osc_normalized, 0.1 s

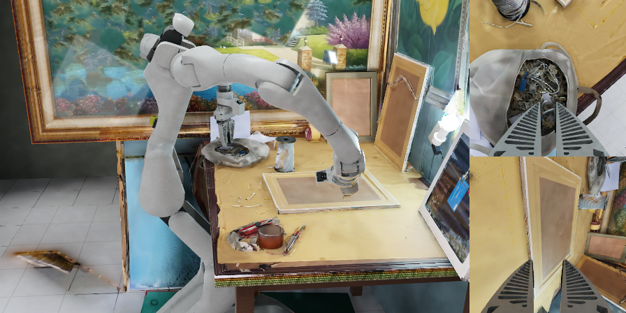R 393 -125 112, 27 77 -58, 1 60 80, 55. L 49 463 94, 4 4 -100, -73 -68 -6, 25. Base. Camera -174 -1702 823, 11 93 -34, 99 -12 0

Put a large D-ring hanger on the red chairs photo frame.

[0.000, 0.000, 0.000, 0.000, 0.000, 0.000, 0.08, 0.000, 0.000, 0.000, 0.000, 0.000, 0.000, 0.65, 0.000, 0.000, 0.000]
